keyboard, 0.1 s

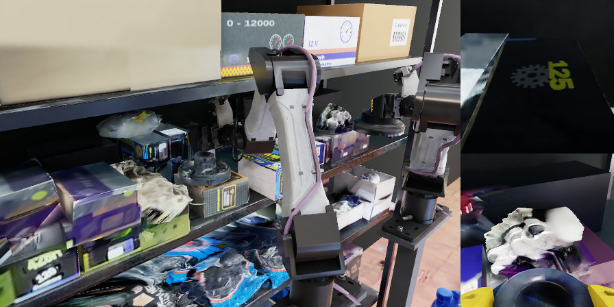R 427 212 989, -39 12 91, 92 1 39, 52. L -73 289 962, -72 13 68, 68 0 73, 87. Camera 420, 0 34 94, 100 0 0

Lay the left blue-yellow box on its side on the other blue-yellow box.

R> x17 L> x1
